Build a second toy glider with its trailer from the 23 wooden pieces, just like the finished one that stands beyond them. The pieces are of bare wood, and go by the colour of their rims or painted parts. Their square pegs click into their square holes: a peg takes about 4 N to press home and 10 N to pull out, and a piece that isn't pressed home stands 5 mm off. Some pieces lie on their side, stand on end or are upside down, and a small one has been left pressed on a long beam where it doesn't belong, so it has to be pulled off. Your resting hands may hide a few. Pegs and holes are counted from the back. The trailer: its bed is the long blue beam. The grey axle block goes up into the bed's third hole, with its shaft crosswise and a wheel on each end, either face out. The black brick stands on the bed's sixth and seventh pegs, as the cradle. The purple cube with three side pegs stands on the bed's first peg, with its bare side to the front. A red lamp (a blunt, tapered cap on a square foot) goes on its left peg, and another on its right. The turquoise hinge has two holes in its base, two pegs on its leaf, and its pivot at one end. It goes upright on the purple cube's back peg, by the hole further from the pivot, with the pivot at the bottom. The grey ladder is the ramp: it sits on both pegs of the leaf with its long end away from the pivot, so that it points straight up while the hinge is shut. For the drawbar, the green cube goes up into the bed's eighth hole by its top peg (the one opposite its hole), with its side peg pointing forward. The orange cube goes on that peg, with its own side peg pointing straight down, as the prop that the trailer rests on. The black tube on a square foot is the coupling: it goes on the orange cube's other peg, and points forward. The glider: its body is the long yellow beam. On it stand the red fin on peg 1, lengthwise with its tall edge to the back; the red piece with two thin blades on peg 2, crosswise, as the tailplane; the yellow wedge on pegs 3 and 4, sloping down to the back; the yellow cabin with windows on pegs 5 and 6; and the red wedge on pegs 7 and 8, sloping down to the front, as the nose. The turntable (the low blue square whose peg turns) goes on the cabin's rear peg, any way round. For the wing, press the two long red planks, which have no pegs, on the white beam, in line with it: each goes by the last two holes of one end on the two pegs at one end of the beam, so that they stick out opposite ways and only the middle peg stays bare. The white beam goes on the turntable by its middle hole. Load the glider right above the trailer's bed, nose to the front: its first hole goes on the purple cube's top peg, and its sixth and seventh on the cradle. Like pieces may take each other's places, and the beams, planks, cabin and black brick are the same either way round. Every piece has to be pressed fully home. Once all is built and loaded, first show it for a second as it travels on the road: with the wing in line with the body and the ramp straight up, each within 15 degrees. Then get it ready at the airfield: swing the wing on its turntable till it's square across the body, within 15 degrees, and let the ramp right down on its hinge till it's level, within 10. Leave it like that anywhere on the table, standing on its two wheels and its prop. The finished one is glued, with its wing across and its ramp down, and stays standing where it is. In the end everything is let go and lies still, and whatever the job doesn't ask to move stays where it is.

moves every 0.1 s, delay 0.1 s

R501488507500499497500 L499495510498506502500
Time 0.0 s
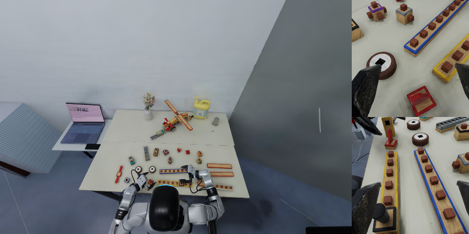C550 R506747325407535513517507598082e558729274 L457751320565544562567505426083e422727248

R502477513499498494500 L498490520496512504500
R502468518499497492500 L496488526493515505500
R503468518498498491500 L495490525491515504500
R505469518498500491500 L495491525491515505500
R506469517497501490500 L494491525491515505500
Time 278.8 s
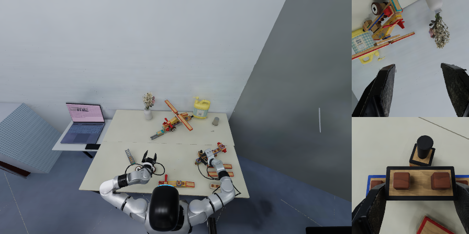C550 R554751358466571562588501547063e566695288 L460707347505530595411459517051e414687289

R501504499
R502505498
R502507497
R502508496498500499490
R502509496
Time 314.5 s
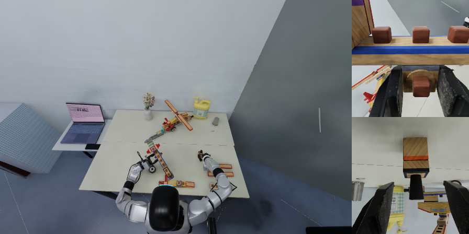C550 R551753364487571570401499483052e563695293 L472718348584478549552556436031e423728282

R502502499
R502502499
R502501499
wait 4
R500505504
R499509508
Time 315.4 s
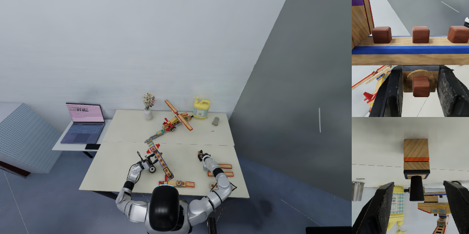C550 R551753364488571569402500483052e563696293 L472718348584478549552556436031e423728282

R499510510
R500506507
R501504506
R500505506
R499506507
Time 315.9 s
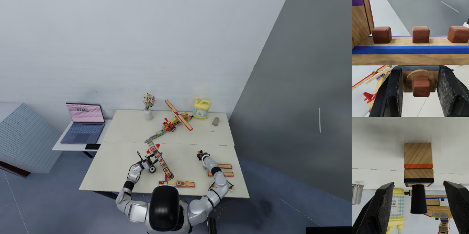C550 R550757367488571569401500483052e560699296 L472718348584478549552556436031e423728282

R500506507
R500504505
R500504504
R500503504
R499503503
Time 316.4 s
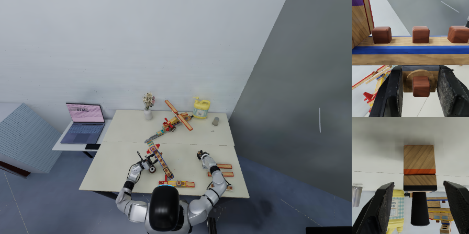C550 R550759369488571569401500483052e558700298 L472718348584478549552556436031e423728282

hold
R500500500500500500460
R500500500500499500460
R500500500500499500462
R500500500500500500470
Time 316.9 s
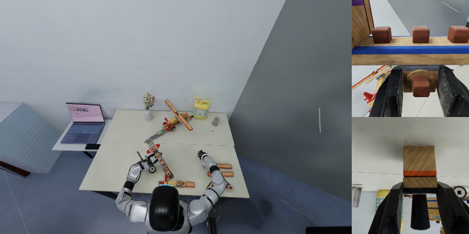C550 R550759369488571569402500483031e558701298 L472718348584478549552556436031e423728282

R500500500500500500470
R500500500500500500470
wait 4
R499494500 L493498499501494496490
R499488500 L487497497502488491490
R499478500 L483496495503483489490
R500471501 L484494495504483488490
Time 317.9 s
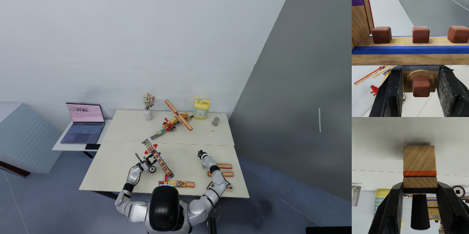C550 R551756369488571569402501482031e558699298 L467719348575471560565551443031e423730278

R492475497496503507490 L484493495504483488490
R484482494491507513490 L484494495504483488490
R479486491487509518490 L484495494504483489490
R478485491486510519490 L484495494504483489490
R478484491486510519490 L484496494503483489490
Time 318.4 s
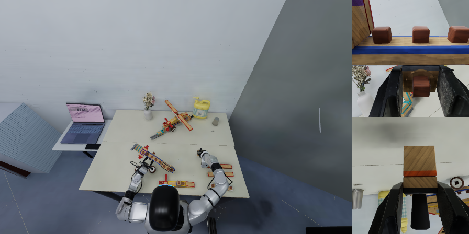C550 R546748367483577561402484492031e559693298 L458717347549457576586538466031e425734269

R477484492487510519490 L484497494503483488490
R476484492487509519490 L485497493503483488490
R476484492487509519490 L485497493503483489490
R476483492486509519490 L486497493503483490490
R476483492487510519490 L486498493503483490490
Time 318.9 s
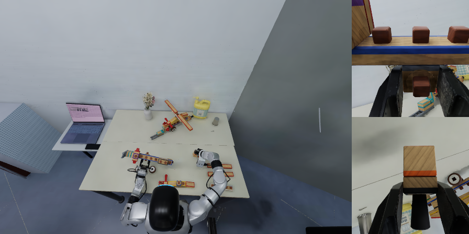C550 R538743363472583549409461513031e557691300 L449715345516448584598520494031e432739263

R475482491487510520490 L487498493503484489490
R474481492487510520490 L487498493502484489490
R475481492487509520490 L494499494501490494490
R474482492487509520490 L502500496500496499490
R475481492487509521490 L507500498
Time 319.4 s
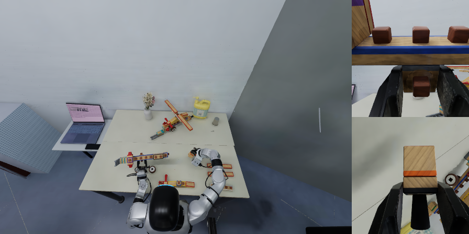C550 R529738359458582538424445535031e556691301 L441714344490446583599506516031e438742261

R475482491487510521490 L508501498
R475481492487510521490 L508501498
R474480491487510520490 L508500498
R475480492487510520490 L508500498
R476480492486510520490 L506500499
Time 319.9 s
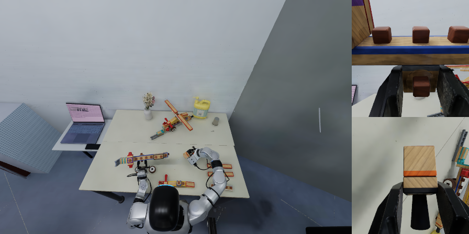C550 R521732356442576531447436557031e557692299 L442714344490446583598507516031e438742261

R476481492486510520490 L504501500
R476481492486510520490
R477481492486510520490
R476481492486510520490
R478481492487509519490
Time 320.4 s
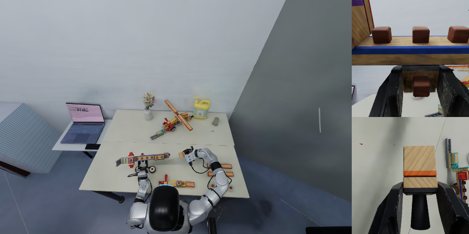C550 R512727352428564527474440575031e559692297 L443714343491446584599507515031e438742261

R480482493489508517490
R483484495491507515490
R486487497495504510490
R488490498498502506490
R488492499500501503490
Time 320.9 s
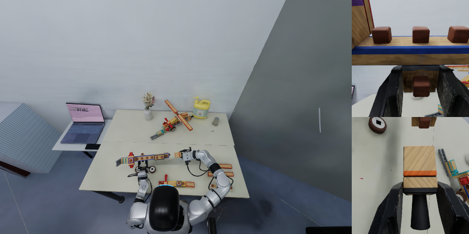C550 R506723350421556526490446584031e561691296 L443715343491446584599507515031e438742261

R488492499
R488492499
R488493499
R491493500e499504501
R494494500e500504501
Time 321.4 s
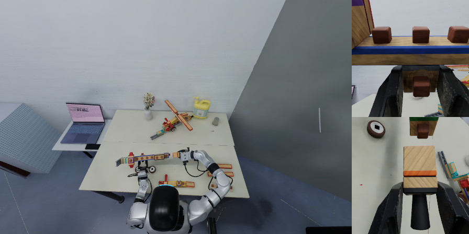C550 R502723350421555527491447584031e560691296 L443715343491446584599507515031e438742261

R496492501502499502490
R496492500
R497493500
R497494500
R497495500
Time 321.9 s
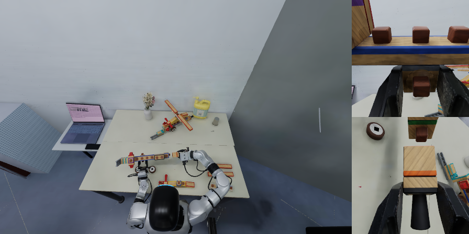C550 R502722350421554527491445583031e560692296 L443715343491446584599507515031e438742261

R498497500
hold
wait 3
R497500500
R494500500
R492500500499500501490
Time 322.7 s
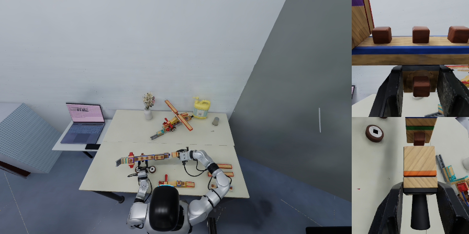C550 R501721350420554527491445583031e560692297 L443715343491446584599507515031e438742261

R493499500
R495498500
R496497501
R497498501
R498498501
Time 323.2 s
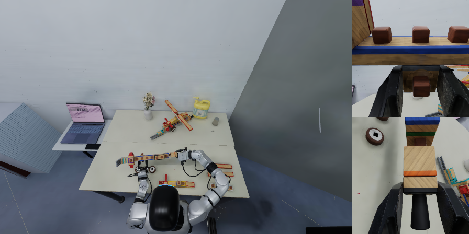C550 R498722350420554526491446584031e559692297 L443715343491446584599507515031e438742261

R499498501
R500498501
R499498501
hold
hold
hold
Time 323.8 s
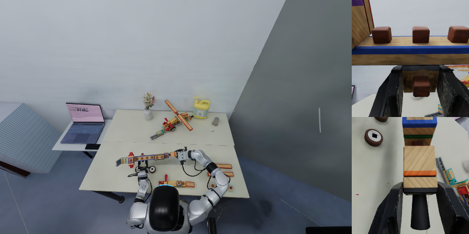C550 R498721350420553527491445583031e559692298 L443715343491446584599507515031e438742261

hold
R500501499
R499502499
R498501499
R499501499
R498501499
R497501499
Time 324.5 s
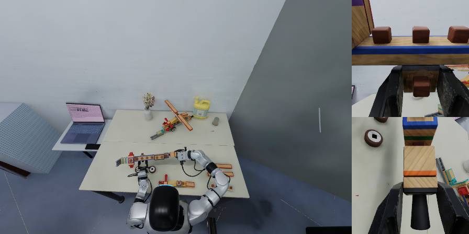C550 R497721350420553527492445583031e559692298 L443715343491446584599507515031e438742261

R497500499
R497500499
R496500498500499500490 L502500500500501500490
R494499497500498501490 L504499500500502501490
R493498496 L505499500
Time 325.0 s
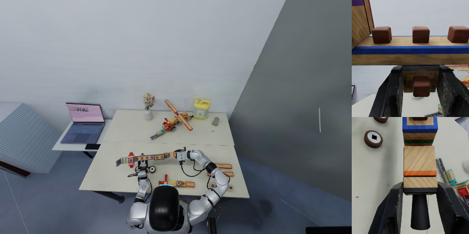C550 R497721350420553527492446584031e559692298 L443715343491446584599507515031e438742261

R492497495501497501490 L506499500
R490497494501497501490 L507499500500503502490
R488496493501496502490 L508499500500503502490
R487496492501495502490 L510499501500504503490
R488495493501495502490 L510500501500504503490
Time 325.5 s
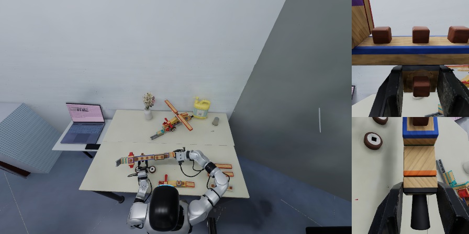C550 R495721350420553527492445583031e558691298 L443714343491446584599507515031e438742261

R487494492501495503490 L512500501500504503490
R486494491501494503490 L513500501500505503490
R484493490501494503490 L514499501500505504490
R482493489501493503490 L515499501500506504490
R500500500500500500490 L500500500500500500490
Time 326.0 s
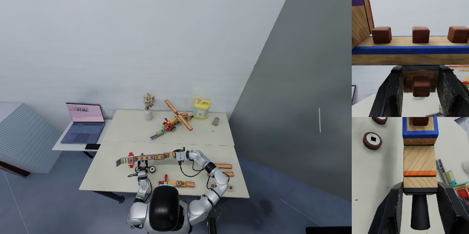C550 R495721350420554527492446583031e558691298 L443715343490446583598507516031e438742261

hold
R498500499
R497500499 L502500500
R497500498 L502500500
R497500498 L503500500
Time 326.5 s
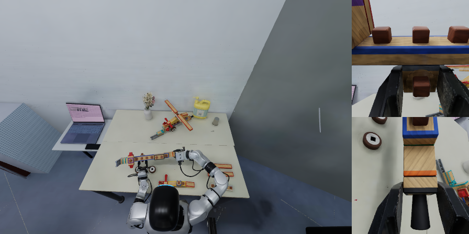C550 R495721350420553527492445583031e558691299 L443715344490446583598507516031e438742261

R497499498 L502500500
R497499498500499500521 L502500500
R497499498500499500521 L502500500
R498500498500499500518
R503501501 L495499499
R503500502 L496499499
R503501502 L497499500
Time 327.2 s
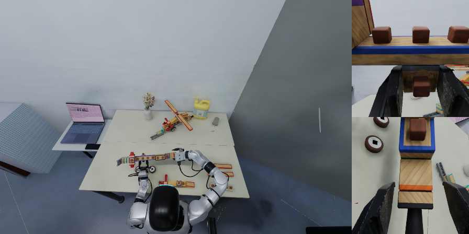C550 R493720349419553526491445583051e558691299 L444715344493446584599508514031e438742261

R502501502 L498500500
R502501501
hold
R507497498
R512493496
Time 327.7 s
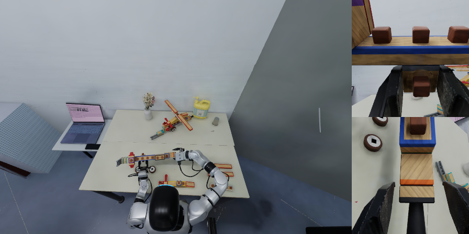C550 R495720349420553527491445583051e559691298 L444715343492446584599508514031e438742261

R518488494 L509501509497500505490
R517484492 L519500518494500510490
R498485497497502500500 L527501525491500514490
R477487502494506498500 L530501526491501515490
R465490505492509496500 L530503526490501515490
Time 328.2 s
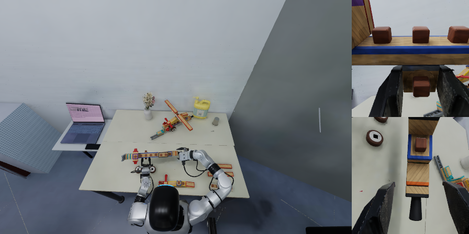C550 R497715348421555528493447585051e560688296 L451714351498451587597521514031e439742266

R467494507491511495500 L531503526490501516490
R481499505493508497500 L521503516493500511490
R484499506493507497500 L518502515494500510490
R484497508494508497500 L517501514495500509490
R480495507495507497500 L519499516495501509490
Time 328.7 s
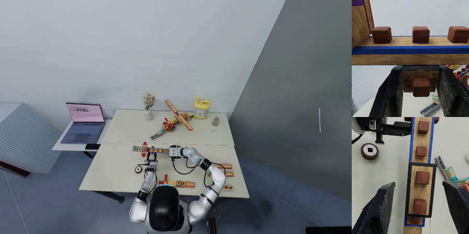C550 R484712351428562530500457590051e551683303 L461715359507462592591540509031e440742273

R490498505496506498500 L514500509497501506490
R492498505497505498500 L507500504499500503490
R491497504498504498500 L504499501
R488496503498503498500 L503498501
R492497504498504499500 L502497500
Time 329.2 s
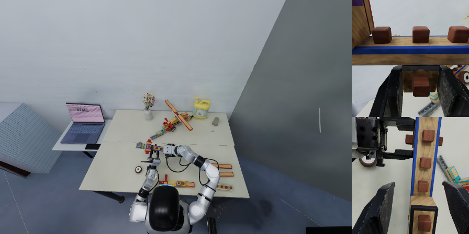C550 R480711353432566532505461592051e545681306 L463716361509464593590544508031e441742276

R492497504498503499500 L502497500
R492496504498503499500 L501498500
R492495503499503499500 L501497500
R494497503
R497497502
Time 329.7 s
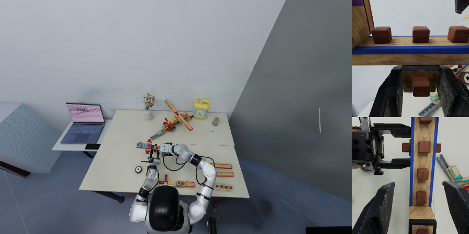C550 R477711354434568532508464593051e541680308 L464715361509464593589544508031e441742276

R498497502
R499496501
R498496501
R498497501
R499497501
R499497501
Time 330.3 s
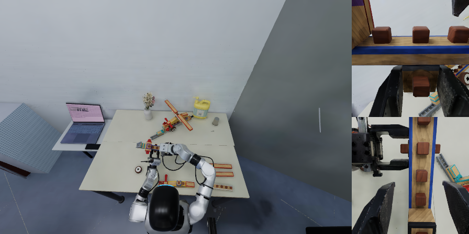C550 R477711354434568533508463593051e540679308 L464715361509464593589544509031e441742276

R499498500
hold
hold
hold
R497505502499501500500
R494509505
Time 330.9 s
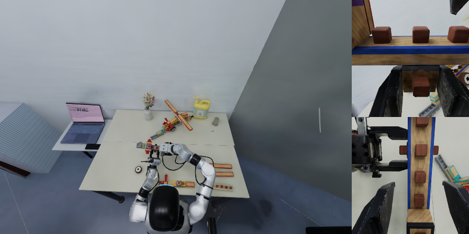C550 R476710354434568533508463593051e540680308 L464715361509464593589544509031e441742276

R494511506
R497510506
R497510505
R497510505
R497510505
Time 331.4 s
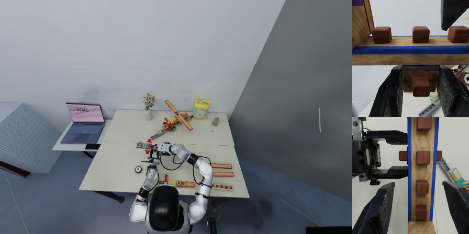C550 R473713356434567532509464593051e537681309 L464715361509464593589544509031e441742276

R499507505
R500507504
R500507504
R500507502
R501505502
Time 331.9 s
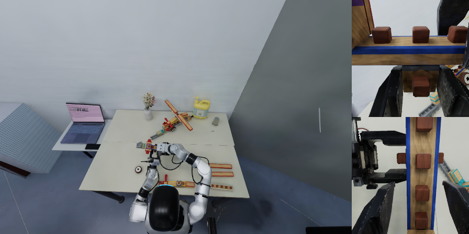C550 R472715357434567532509464593051e536682310 L464715361509464593589544509031e441742276

R502504502500501499460
R502504502500501499460
R502504501500501499463
R502505500499500499469
R502505500499500499469
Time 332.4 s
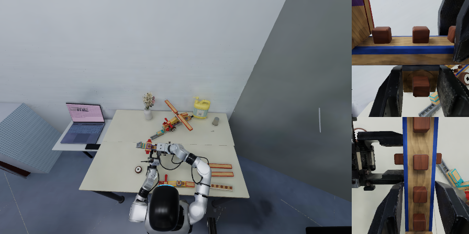C550 R472714357434567534510463592031e535682310 L464715361509464593589544508031e441742276

R502504500499500499469
R502504500
R502503500
R502503500
R501503500
R501502500
R501502500
R501502500
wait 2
L500499500500500500521
L500499500500500500521
L499500500500500500518
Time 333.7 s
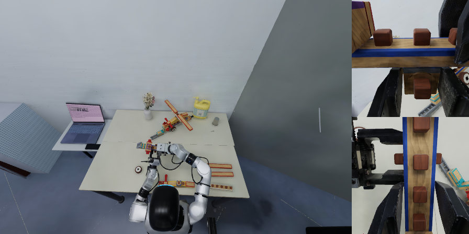C550 R473716357435569533510465593031e535682310 L464716361509464593589544509048e441742276

R498496500
R497496500
R498496500
R498496499
R498497499 L502503493
R498497500 L503507486499501501500
R499497501 L502511474
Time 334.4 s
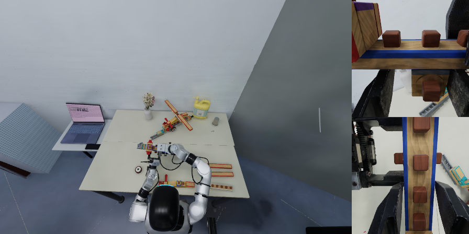C550 R473717357435569532509465593031e536683310 L463716359509463593590543509051e440742274

R499497502 L501516467
R499496501 L500515477
R499496501 L490522487490500498521
R499496501 L481530492483500495521
R499497501 L473539492477499493512
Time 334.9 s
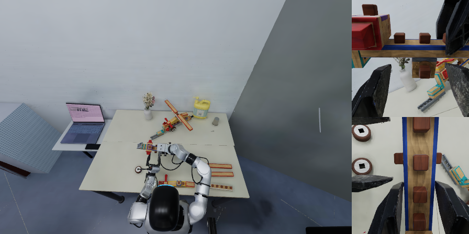C550 R473717357435569533509465593031e535683310 L461719349510466593591541505070e437741264

R499497501 L471540492476498492500
R499497500 L471541492476499492500
R499497500 L471542491476499492500
L470542490476499492500
L470542488475499492500
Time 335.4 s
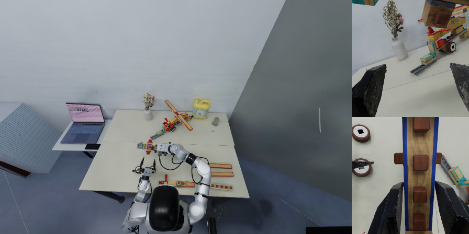C550 R472716357435568533510464593031e535683310 L450731345508492599595531495071e433739255

L470543488475499492500
L470543487475499491500e494492486
L469543486475499491500e495493489
L468544484475499491500
L470542484476499492500
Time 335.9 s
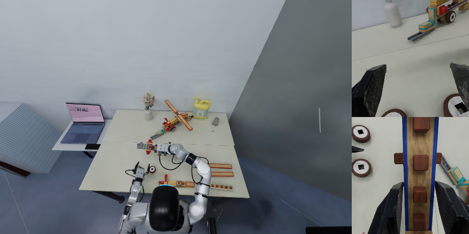C550 R472716357435568533510464593031e535683310 L439743342511519598598517486071e429735251

L473540485477498493500
L477535486480498494500
L483528488485498496500
L485525488487498497500
L486524488487498497500
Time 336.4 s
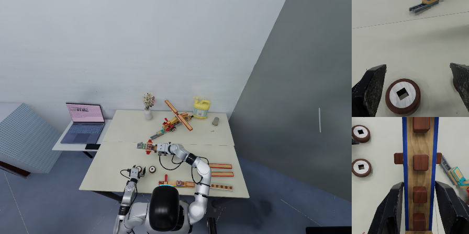C550 R472716357435568533510464593031e535683310 L432751340512535593598508484071e426733250

L485524488487498497500
L486523488488498497500
L487521489489499498500
L488520489489499498500
L488520489489498498500
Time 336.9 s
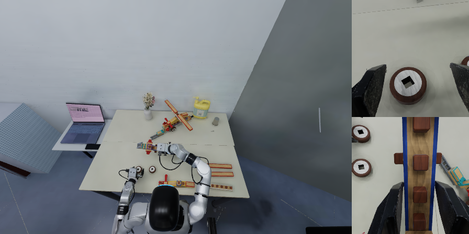C550 R472716357435568533510464593031e535683310 L429755338514542590598504483071e425732251

L488519489490498497500
L490517490491498498500
L491515491493498499500
L493513491493498500500
L493513491494498500500
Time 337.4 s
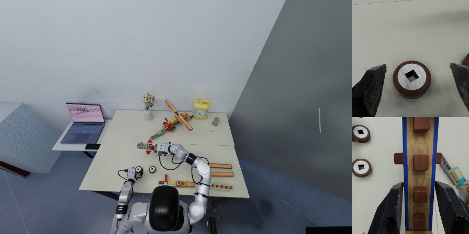C550 R472716357435568533510464593031e535683310 L428756338514545588599501483071e424731251

L493512491494499500500
L494512491494499500500
L494510493495499500500
L497507496497499500500
L498504498
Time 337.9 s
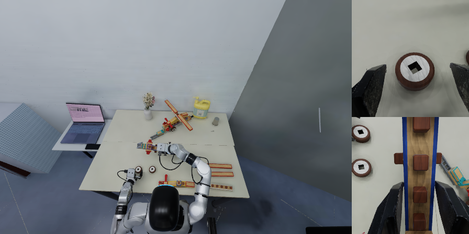C550 R472716357435568533510464593031e535683310 L426759336513549586599501484071e424731251

L499502498
hold
hold
hold
hold
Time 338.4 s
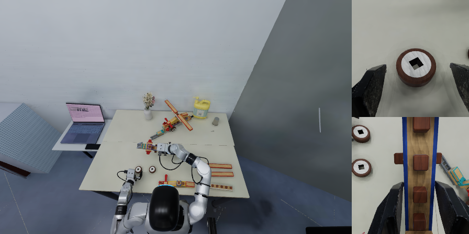C550 R472716357435568533510464593031e535683310 L426760336513550586599500484071e424731251

L500505505
L500509508
L501512509
L502510504
L502508503
L503507504
